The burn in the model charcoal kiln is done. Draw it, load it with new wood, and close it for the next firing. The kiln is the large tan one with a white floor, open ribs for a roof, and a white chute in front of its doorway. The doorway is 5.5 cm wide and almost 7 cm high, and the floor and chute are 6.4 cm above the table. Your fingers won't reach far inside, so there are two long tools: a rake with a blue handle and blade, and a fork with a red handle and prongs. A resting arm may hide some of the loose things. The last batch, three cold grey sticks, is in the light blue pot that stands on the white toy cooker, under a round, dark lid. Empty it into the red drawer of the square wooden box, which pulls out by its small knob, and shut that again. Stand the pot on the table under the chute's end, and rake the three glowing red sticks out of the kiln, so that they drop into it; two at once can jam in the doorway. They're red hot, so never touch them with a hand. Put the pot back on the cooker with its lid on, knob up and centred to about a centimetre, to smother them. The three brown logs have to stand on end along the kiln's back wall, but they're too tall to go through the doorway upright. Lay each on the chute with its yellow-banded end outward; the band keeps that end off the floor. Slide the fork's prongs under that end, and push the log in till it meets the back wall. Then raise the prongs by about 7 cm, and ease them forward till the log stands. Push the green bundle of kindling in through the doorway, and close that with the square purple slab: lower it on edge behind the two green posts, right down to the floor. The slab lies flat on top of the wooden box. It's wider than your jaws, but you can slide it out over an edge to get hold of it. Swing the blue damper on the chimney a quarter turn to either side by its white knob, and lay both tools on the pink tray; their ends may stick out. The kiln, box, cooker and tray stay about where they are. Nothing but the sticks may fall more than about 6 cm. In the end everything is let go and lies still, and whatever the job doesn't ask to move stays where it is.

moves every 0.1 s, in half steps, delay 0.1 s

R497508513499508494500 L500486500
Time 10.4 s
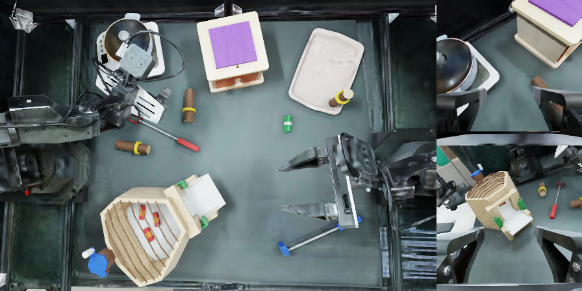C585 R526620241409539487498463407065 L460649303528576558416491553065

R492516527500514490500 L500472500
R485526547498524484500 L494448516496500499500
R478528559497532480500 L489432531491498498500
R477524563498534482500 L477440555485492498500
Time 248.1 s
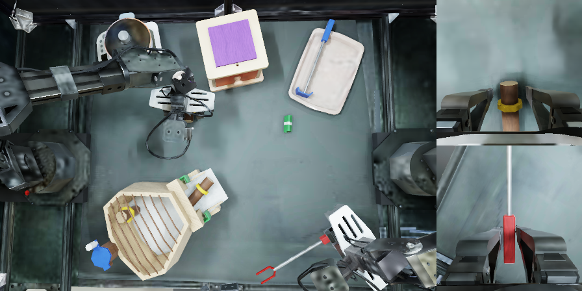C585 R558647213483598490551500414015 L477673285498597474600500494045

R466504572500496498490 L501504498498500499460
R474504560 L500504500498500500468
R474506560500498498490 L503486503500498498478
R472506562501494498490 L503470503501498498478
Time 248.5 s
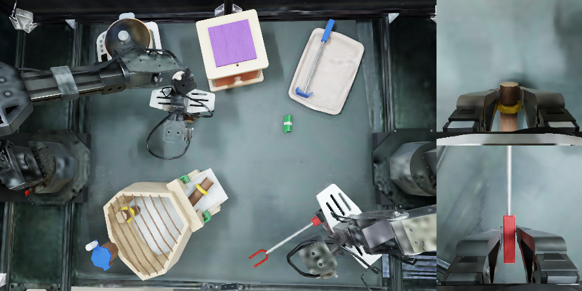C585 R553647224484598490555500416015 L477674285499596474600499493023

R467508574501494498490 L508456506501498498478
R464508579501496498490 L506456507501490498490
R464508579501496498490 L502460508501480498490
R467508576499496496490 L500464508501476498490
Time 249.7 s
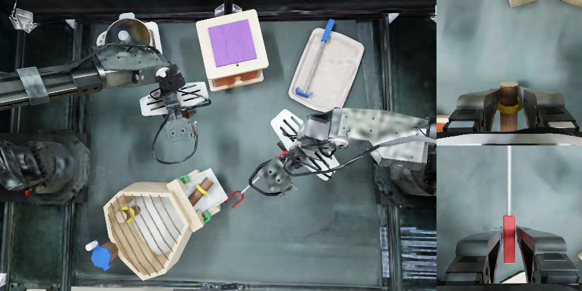C585 R536650261488599491567501426015 L475665284506596475596501529023

R470506578500494498490 L496482509501466498490
R467506576500494498490 L494484510501462498490
R466508578500494498490 L494482508501458498490
R475506558 L496484509501468496490
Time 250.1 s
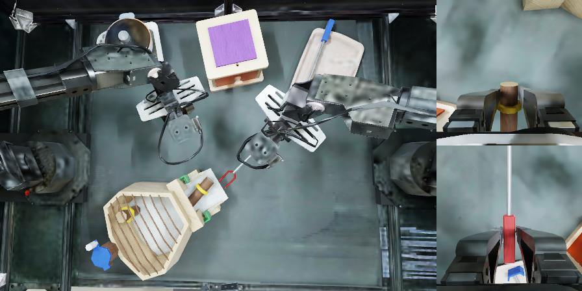C585 R530651274489599491571501429015 L474664284511597477588502548023

R483514531 L494484510501466496490
R484524510 L494482510500460498490
R488520501 L492480510500452498490
R492510500 L494480510501452498490
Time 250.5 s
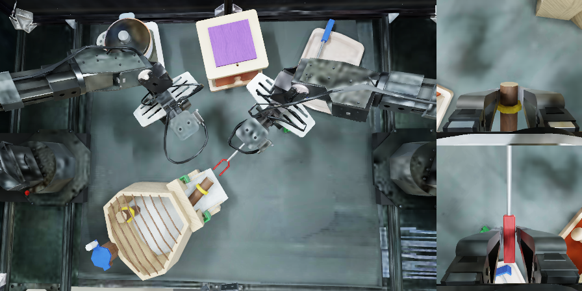C585 R527653279490599491571501430015 L473662284516597479576502565023

R496502499 L494480510501452498490
R497500497 L492480510501452498490
L492480508501454498490
L494482508503454497490
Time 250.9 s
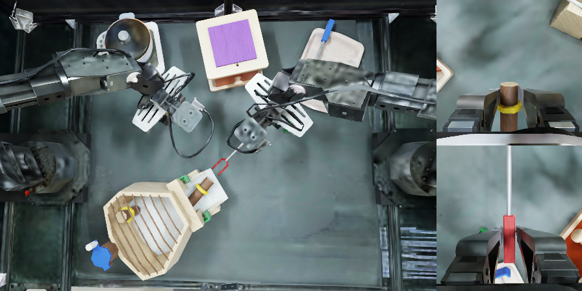C585 R527654280490599491571501429015 L471659284521597484554502584023

R499500496 L493482506503454497490
R499500496 L495482505503456497490
L494482501501456498490
L495482503501456498490
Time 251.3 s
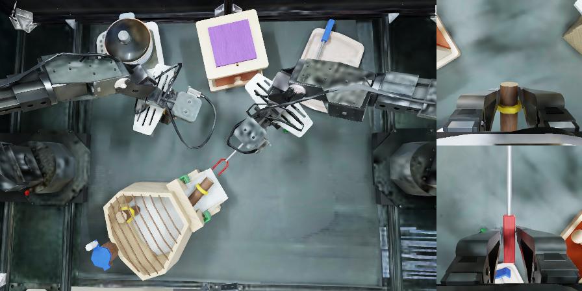C585 R527654279490599490571501430015 L469657285525597492524502597023

L495482503501456498490
L495482505501456498490
L495482505503456497490
L495482505503456497490
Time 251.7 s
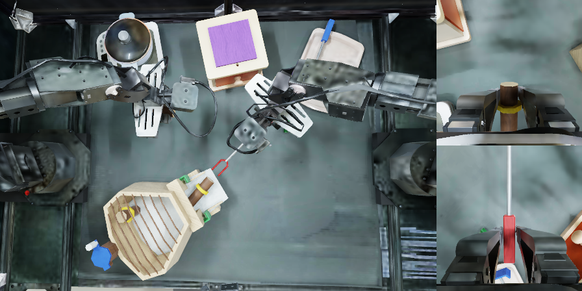C585 R527654279489599490571501430015 L468655285526597498500502600023

L495484503504456499490
L495484503502456500490
L495484505502458500490
L493484506504458499490
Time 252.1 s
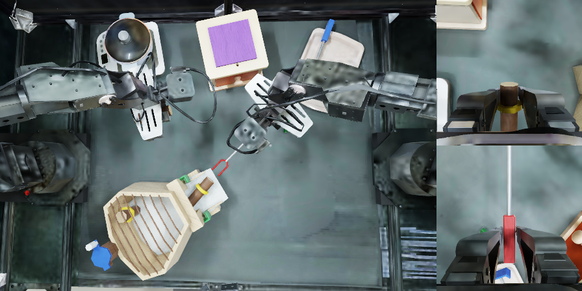C585 R527654279490599490571500430015 L466652285525597506472502596023

L493486506504464499490
L495488503501470498490
L499490504501482498490
L501494506502492500490
